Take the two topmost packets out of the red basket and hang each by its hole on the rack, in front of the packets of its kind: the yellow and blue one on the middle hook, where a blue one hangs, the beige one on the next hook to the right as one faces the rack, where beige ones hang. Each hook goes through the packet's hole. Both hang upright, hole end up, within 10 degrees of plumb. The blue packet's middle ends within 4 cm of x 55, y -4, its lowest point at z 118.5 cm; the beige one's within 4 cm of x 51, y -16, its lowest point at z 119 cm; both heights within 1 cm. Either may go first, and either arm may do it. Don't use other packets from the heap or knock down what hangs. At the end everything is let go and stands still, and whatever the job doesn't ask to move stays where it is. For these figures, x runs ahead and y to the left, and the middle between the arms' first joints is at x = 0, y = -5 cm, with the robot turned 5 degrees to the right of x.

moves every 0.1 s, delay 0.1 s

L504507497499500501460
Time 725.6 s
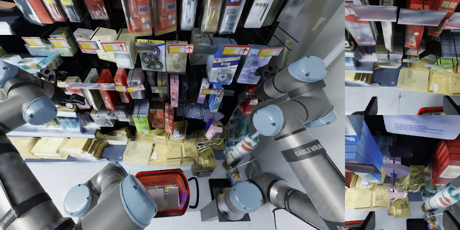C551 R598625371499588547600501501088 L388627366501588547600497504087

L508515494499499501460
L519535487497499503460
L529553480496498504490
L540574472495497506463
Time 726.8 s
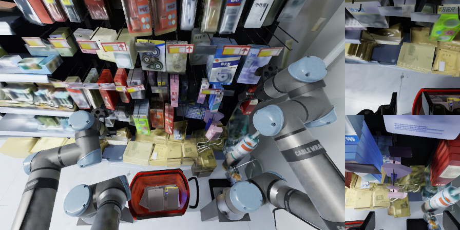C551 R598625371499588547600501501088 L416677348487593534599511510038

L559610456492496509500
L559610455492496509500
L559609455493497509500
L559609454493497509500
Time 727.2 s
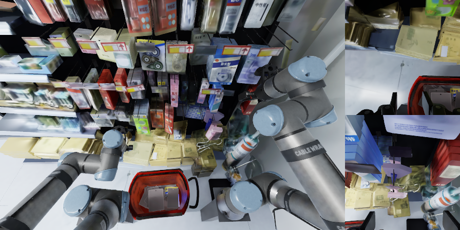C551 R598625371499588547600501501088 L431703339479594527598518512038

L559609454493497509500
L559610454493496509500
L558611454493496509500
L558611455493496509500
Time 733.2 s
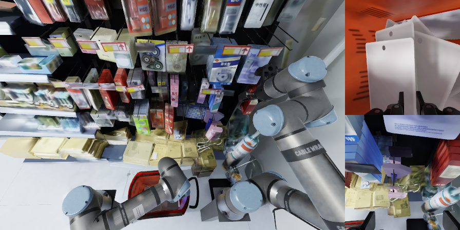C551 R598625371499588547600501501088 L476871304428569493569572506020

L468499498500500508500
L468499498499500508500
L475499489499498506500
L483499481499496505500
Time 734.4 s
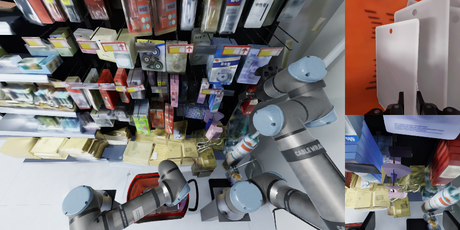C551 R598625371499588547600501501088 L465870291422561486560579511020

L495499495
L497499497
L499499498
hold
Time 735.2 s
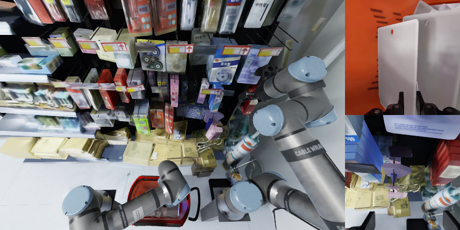C551 R598625371499588547600501501088 L463870289421560485559580511020

hold
L502500499501498498500
L502500496501497497500
L502500490501496497500
L502500484501496497500
L501501481500497498500
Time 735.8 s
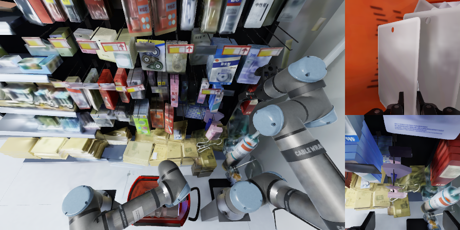C551 R598625371499588547600501501088 L464870288422561484560579512020

L500501478
L498501481
L496500485
L496500490
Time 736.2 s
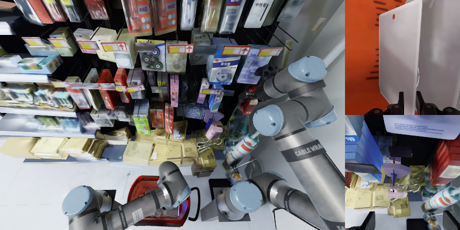C551 R598625371499588547600501501088 L464870284423562483561578513020

L497500494
L498500497
hold
hold
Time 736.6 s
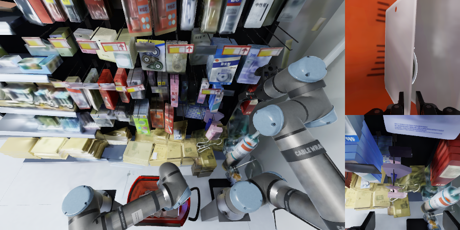C551 R598625371499588547600501501088 L463870282424562483561578513020

hold
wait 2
L500499501500497500500
L498498501500495500500
L496495500500495501487
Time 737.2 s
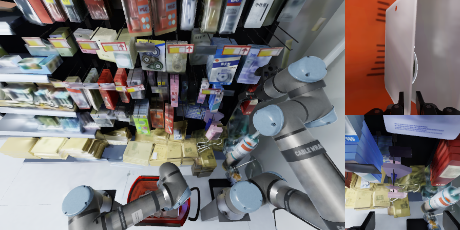C551 R598625371499588547600501501088 L463870281424562482561578514020

L493493500500496502487
L491482499500497503480
L489472498500498503480
L492461499500499502490
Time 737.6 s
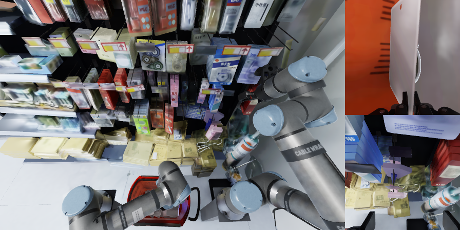C551 R598625371499588547600501501088 L462868281424561480559579516008

L495452499500500500493
L507449502501500496500
L516447504501500493500
L529452506502500490500
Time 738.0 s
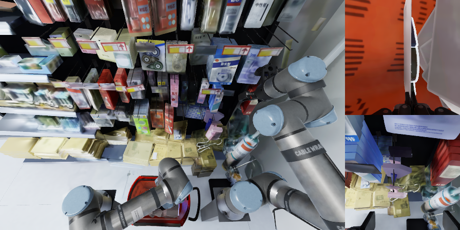C551 R598625371499588547600501501088 L461858281424561479559579517003

L540458507502500487497
L533470506502500490497
L524481504501500493497
L514489502501500496497
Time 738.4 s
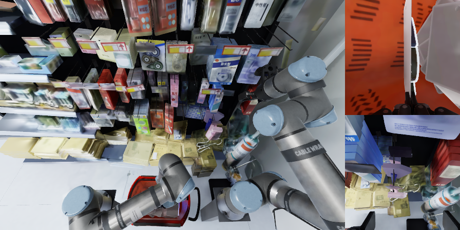C551 R598625371499588547600501501088 L468847283430568480566573518003

L507495501
L503497500
hold
hold
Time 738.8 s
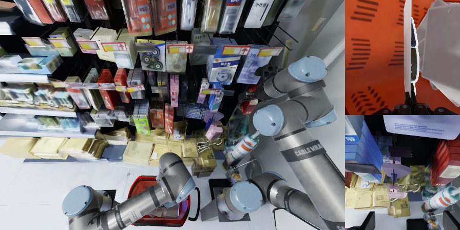C551 R598625371499588547600501501088 L471845284431570481568571519003

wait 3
L501494501500501499497
L502487501
L506468502500502497497
L509450503501503495497
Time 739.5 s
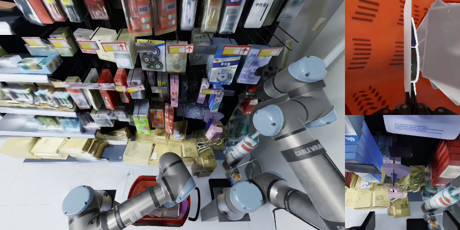C551 R598625371499588547600501501088 L471844284432571481568571519003

L511430506502505492497
L513414508503507490497
L511403517504510486497
L510396524505512482497
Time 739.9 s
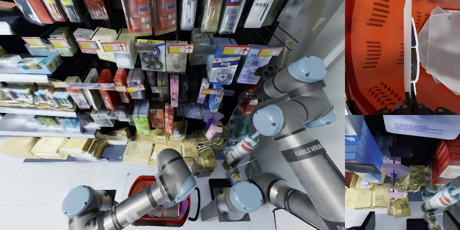C551 R598625371499588547600501501088 L474829285435575485573566517003

L506392535507515477497
L503390544508518473497
L500388550509520470497
L499387555510521468497
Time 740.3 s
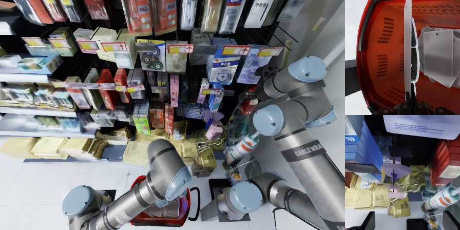C551 R598625371499588547600501501088 L476803292449586496585551511003

L498386557510522467497
L497385558510522467497
L497384558511522467497
L497384558511522467497
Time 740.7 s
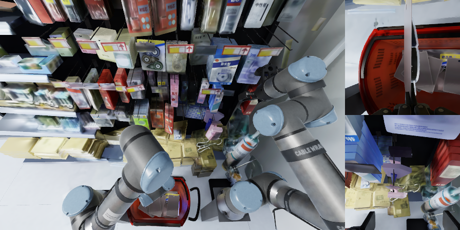C551 R598625371499588547600501501088 L476776306475596510597526498003

L497384558511522467497
L497384558511522467497
L497385558511522467497
L498385557512522467497
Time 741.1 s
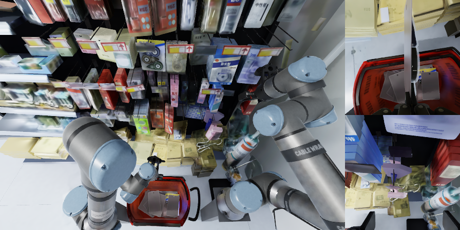C551 R598625371499588547600501501088 L475748320505598521598499481003

L498385557512522467497
L498385557512522466497
L498384557512522466497
L497383557512522466497
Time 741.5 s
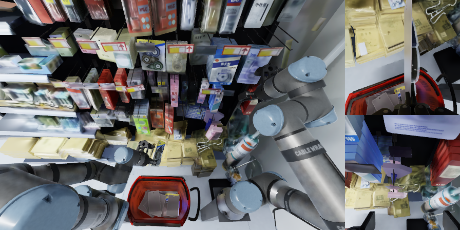C551 R598625371499588547600501501088 L475721334536590525589475462003

L497380557512521466497
L496378556512521466497
L493377551512520466497
L491377546512520466497
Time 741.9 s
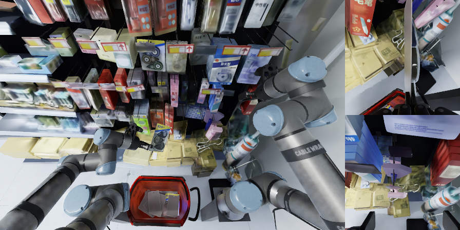C551 R598625371499588547600501501088 L474693347564574523570457444003

L488377540511519467497
L485377535511519467497
L483377532510518467497
L482375530510519467497
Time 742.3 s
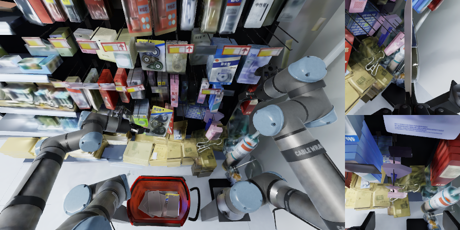C551 R598625371499588547600501501088 L472666357584553516547447429003

L481374530510519467497
L481372530510519467497
L482376533509518469497
L483380535508516471497
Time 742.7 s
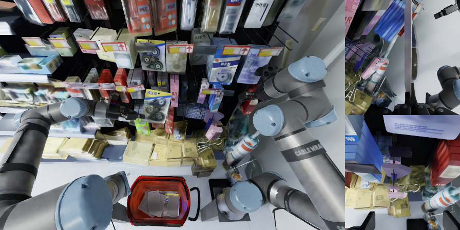C551 R598625371499588547600501501088 L468641362595532505523444420003

L486395536507513476497
L489411535505510481497
L493436528504507487497
L496455522502505492497
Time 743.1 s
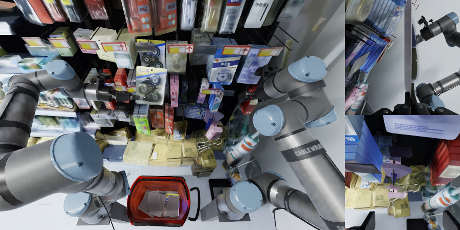C551 R598625371499588547600501501088 L465616370599512496502447415003

L498473514502503495497
L499484508501501497497
L499492505
L499496502
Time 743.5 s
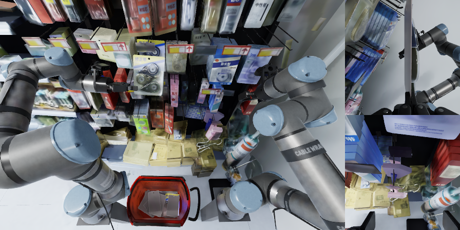C551 R598625371499588547600501501088 L464608374600507493497449414003

L499498502
hold
hold
hold
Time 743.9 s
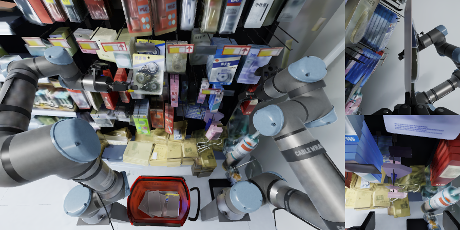C551 R598625371499588547600501501088 L464607374600506493497449414003

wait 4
L500499502
L500498504
L500496506
L501493508
L502492507
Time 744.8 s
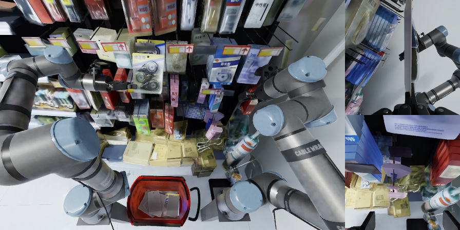C551 R598625371499588547600501501088 L463606375600506493497449414003

L503492506
L502494504
L502496502
L501498501
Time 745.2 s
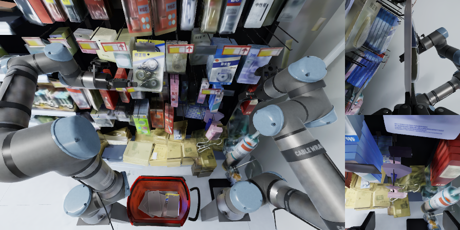C551 R598625371499588547600501501088 L464605377600506493497449414003

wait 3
L501499500
L501498501
L501496502
L501496503
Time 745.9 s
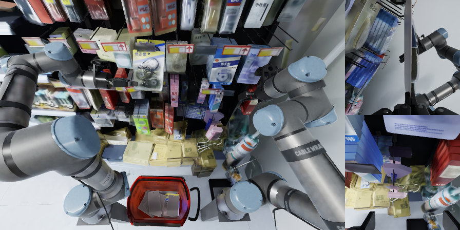C551 R598625371499588547600501501088 L464604377600506493497449414003

L500497503
L500499504
L500502506
L500504508
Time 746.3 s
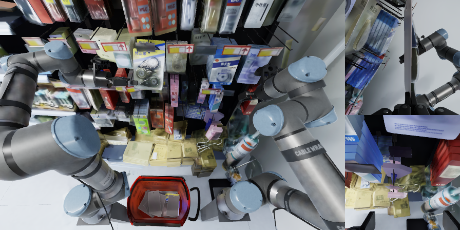C551 R598625371499588547600501501088 L464603378600506493497449414003

L502505510501497500497
L503506512503494500497
L503504513505490503497
L502503513507486506497
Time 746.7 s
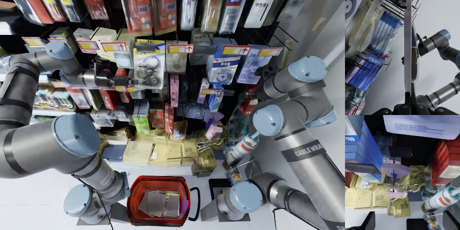C551 R598625371499588547600501501088 L464604380600506495499450414003

L501502516510482510497
L500501520512478512497
L500502523515477512497
L501503525517476510497
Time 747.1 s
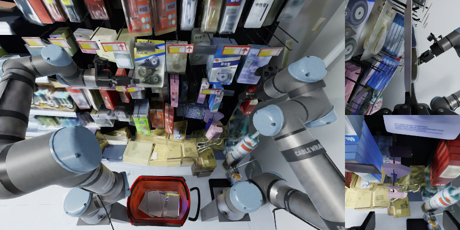C551 R598625371499588547600501501088 L465605384599514509514456411003

L501502522517480508497
L501501519516483506497
L503502517516485504497
L504503516516487503497
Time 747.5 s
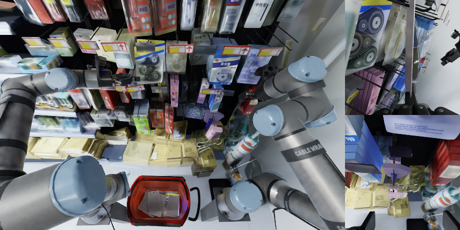C551 R598625371499588547600501501088 L465606390594519528533470411003

L505504515515489501497
L505504514515491500497
L506505514515492499497
L506506514516493498497
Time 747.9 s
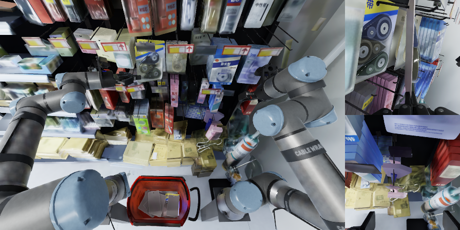C551 R598625371499588547600501501088 L465607395591518538542480411003

L505506515516494498497
L505507515517495499497
L503506515518496500497
L501506516518497501497
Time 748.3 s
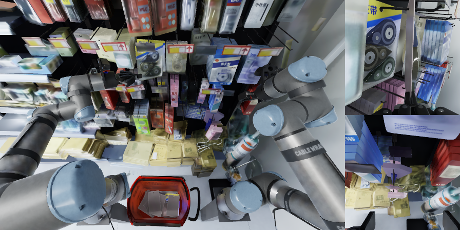C551 R598625371499588547600501501088 L465608399589513544546489412003

L501505512514497501497
L501505508510498501497
L500504504506499501497
L500503502503499501497
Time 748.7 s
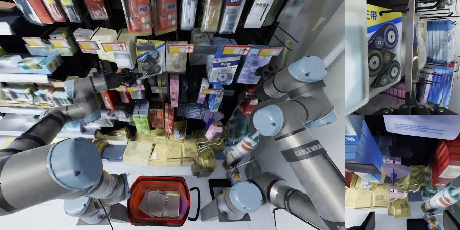C551 R598625371499588547600501501088 L466608402588509547548501412003

L500502501
hold
hold
hold
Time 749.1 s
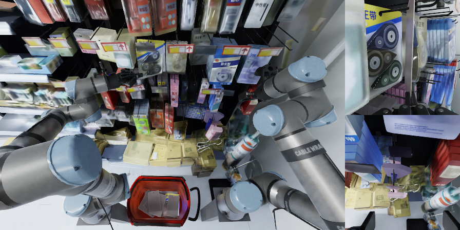C551 R598625371499588547600501501088 L466609402587509548548503412003

hold
hold
hold
hold
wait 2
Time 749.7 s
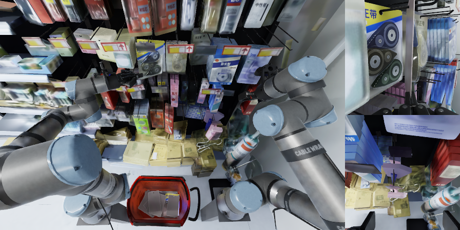C551 R598625371499588547600501501088 L466609402587509548548502412003

L500499499500500500514
L500500499500500500511
L500500499500500500511
L500500500500500500511
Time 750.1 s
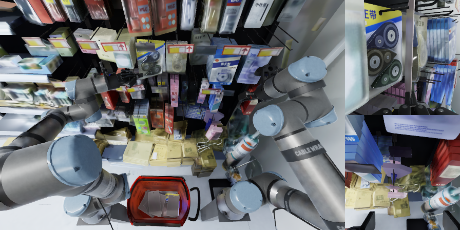C551 R598625371499588547600501501088 L466609402587509548548503412007

hold
hold
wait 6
L497500499500500500506
L495499498500500500506
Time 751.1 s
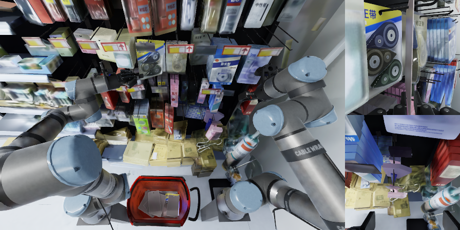C551 R598625371499588547600501501088 L466609402587509548548502412014

L493499496500500500506
L492499494500501500506
L487499489500500499500
L482499485
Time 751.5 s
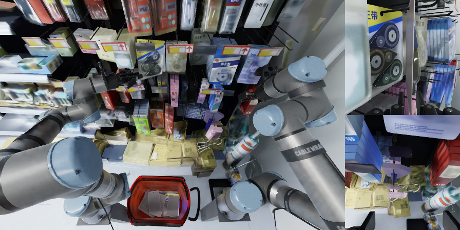C551 R598625371499588547600501501088 L464609401587509548548503412020

L480500472498497499500
L479502460496494499500
L484507445493490498500
L489512433490487498500
